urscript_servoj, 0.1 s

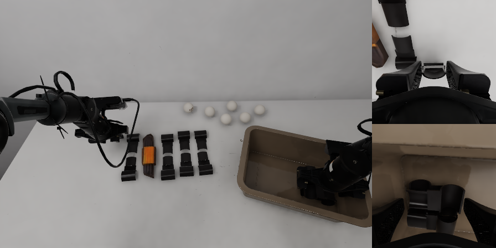R joints 1 97 -34 -20 23 33, 261 -325 37, 15 -13 -98, 27 96 -9, 94. L joints -1 114 -65 -1 26 -7, 421 277 62, 35 2 -94, -7 100 -1, 36. Camera 17 31 586, 66 1 -75, 0 -100 -2
servoj([0.0094, 1.6894, -0.5936, -0.3430, 0.4033, 0.5847]) # right
rq_move(16) # right
servoj([-0.0187, 1.9850, -1.1288, -0.0167, 0.4471, -0.1253]) # left
rq_move(163) # left

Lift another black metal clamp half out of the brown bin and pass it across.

servoj([0.0085, 1.7053, -0.5930, -0.3464, 0.3958, 0.5923]) # right
rq_move(19) # right
servoj([-0.0290, 2.0568, -1.0560, -0.0229, 0.3700, -0.1277]) # left
rq_move(175) # left
